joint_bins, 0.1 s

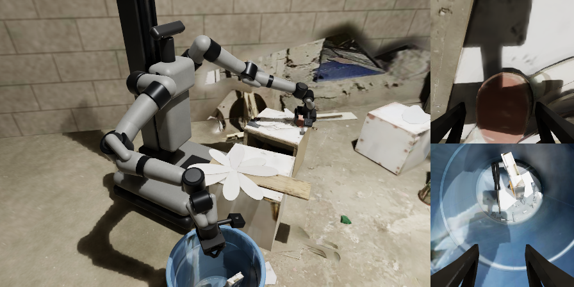R joints -7 65 -3 -108 -13 48 -77, 481 -432 337, 9 8 -99, 75 -66 1, 44. L joints -45 32 -15 -38 -58 3 -84, 528 511 329, -21 22 -95, -92 -37 12, 67. Torso joints 117. Base. Camera 722 -851 1064, -40 72 -56, 88 48 0

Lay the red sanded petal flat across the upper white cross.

128 128 128 128 128 128 128 128 128 128 126 128 129 128 128 185 128 128 128 128
